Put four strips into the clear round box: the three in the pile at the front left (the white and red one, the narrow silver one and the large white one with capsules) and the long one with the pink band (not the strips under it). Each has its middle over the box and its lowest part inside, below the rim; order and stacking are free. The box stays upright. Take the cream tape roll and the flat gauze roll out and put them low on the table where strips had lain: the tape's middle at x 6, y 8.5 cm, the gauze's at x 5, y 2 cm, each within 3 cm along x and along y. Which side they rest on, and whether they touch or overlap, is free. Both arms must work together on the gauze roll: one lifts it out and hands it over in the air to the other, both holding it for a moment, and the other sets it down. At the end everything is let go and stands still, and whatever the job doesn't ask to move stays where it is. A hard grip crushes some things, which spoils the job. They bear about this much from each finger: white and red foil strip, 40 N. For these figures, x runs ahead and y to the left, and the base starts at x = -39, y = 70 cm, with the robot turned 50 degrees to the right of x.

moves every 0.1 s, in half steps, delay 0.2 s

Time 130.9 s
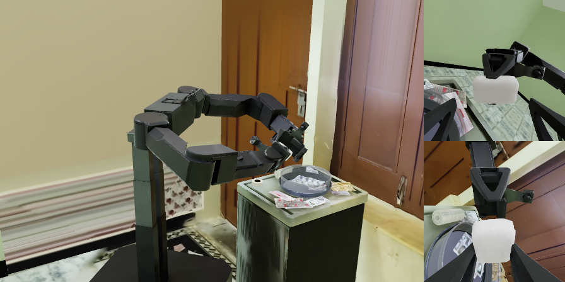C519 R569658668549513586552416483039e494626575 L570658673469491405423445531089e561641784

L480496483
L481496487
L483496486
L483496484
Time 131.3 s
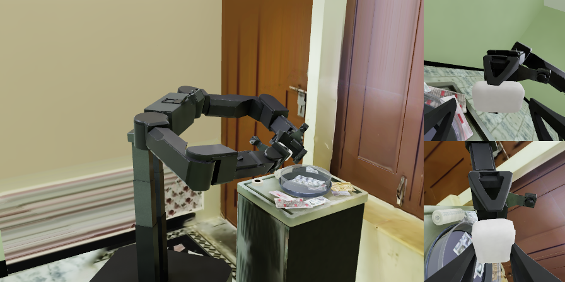C519 R569658668549513586552416483039e494626575 L569658669469491405423444531089e562641782

L480496483
L481494485
L483494491
L484494496e500508500
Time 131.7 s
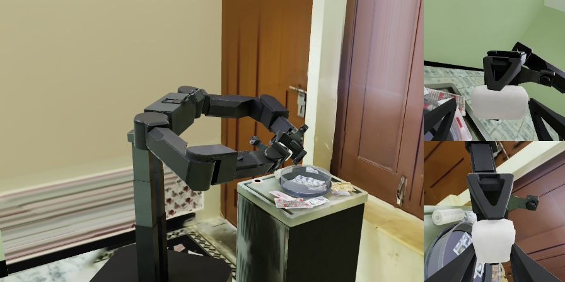C519 R569658668549513586552416483039e494626575 L568658666469491405423444530089e563641780

L489496499e498508501
L487498500
L487506500
L487506500
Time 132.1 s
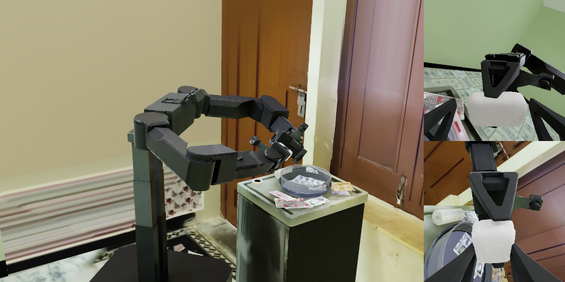C519 R569658668549513586552416483039e494626575 L568657666469490405422445531089e563642780

L490504501
L494504500
L496502501
hold
